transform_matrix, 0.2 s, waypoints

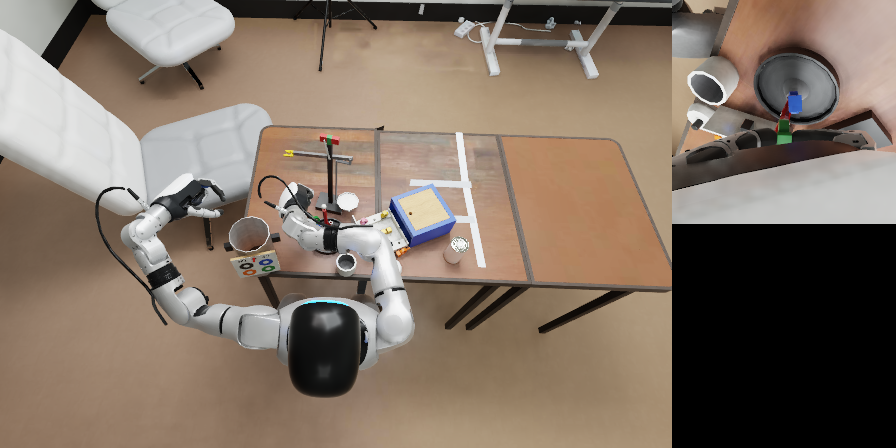R 365 65 128, 1 -48 -88, 81 52 -27, 11, tips -19 123 165, -20 144 169, -20 111 95, -39 113 88, -57 125 83. L 319 288 264, 4 -77 -64, 100 2 4, 25, tips 5 116 169, 5 154 172, 13 112 98, 34 115 95, 53 125 92. Camera -173 -20 1067, 49 1 -87, 4 -100 0
right matrix: -0.588 0.809 0.011 0.365 0.709 0.522 -0.475 0.065 -0.390 -0.272 -0.880 0.128; gripper: 0.011; thumb: -0.019 0.123 0.165; index: -0.020 0.144 0.169; middle: -0.020 0.111 0.095; ring: -0.039 0.113 0.088; little: -0.057 0.125 0.083
left matrix: 0.019 0.999 0.044 0.319 0.637 0.022 -0.771 0.288 -0.771 0.042 -0.636 0.264; gripper: 0.025; thumb: 0.005 0.116 0.169; index: 0.005 0.154 0.172; middle: 0.013 0.112 0.098; ring: 0.034 0.115 0.095; little: 0.053 0.125 0.092

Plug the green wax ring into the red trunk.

right matrix: -0.586 0.810 0.009 0.365 0.710 0.519 -0.476 0.063 -0.391 -0.273 -0.879 0.126; gripper: 0.008; thumb: -0.019 0.123 0.166
left matrix: 0.019 0.999 0.044 0.319 0.637 0.022 -0.770 0.288 -0.771 0.043 -0.636 0.264; gripper: 0.030
